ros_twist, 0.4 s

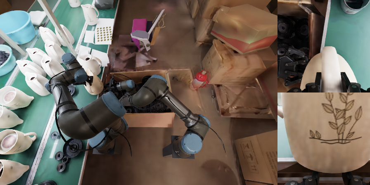R 481 406 -4, 0 94 -35, 100 0 0, 40. L 415 461 188, 0 -4 -100, -16 99 -4, 33. Camera -120 22 1088, 47 3 -88, 5 -100 -1

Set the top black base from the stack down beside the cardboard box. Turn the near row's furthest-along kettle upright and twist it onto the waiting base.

right_twist: {linear: {x: 0.000, y: 0.000, z: 0.000}, angular: {x: 0.00, y: 0.00, z: 0.00}}
right_gripper: {position: 0.040}
left_twist: {linear: {x: 0.002, y: 0.041, z: 0.005}, angular: {x: -0.01, y: -0.03, z: -0.62}}
left_gripper: {position: 0.000}
